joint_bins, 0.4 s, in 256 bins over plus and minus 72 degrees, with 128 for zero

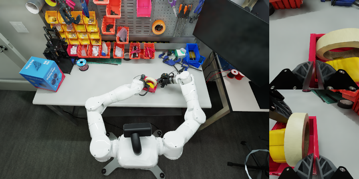R joints -27 -41 39 -57 29 17 71, 587 -213 57, 33 72 -61, 91 -41 1, 2. L joints 7 -72 -7 -88 -123 36 60, 572 -91 70, 59 -28 -76, -42 -91 0, 2. Camera -119 27 1193, 49 -3 -87, -5 -100 0

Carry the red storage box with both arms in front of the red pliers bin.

128 128 128 129 128 128 128 54 128 128 128 128 127 128 128 70
